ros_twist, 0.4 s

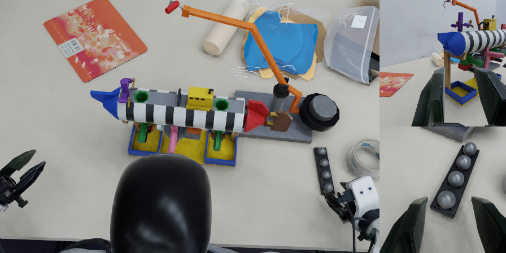R 240 -344 31, 79 36 -50, 42 -91 0, 42. L 224 275 190, 69 -69 21, -70 -71 -1, 28. Camera -101 -28 893, 50 1 -87, 3 -100 0

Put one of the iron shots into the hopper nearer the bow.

right_twist: {linear: {x: 0.018, y: 0.008, z: -0.011}, angular: {x: 0.00, y: 0.00, z: 0.00}}
right_gripper: {position: 0.042}
left_twist: {linear: {x: 0.000, y: 0.000, z: 0.000}, angular: {x: 0.00, y: 0.00, z: 0.00}}
left_gripper: {position: 0.028}
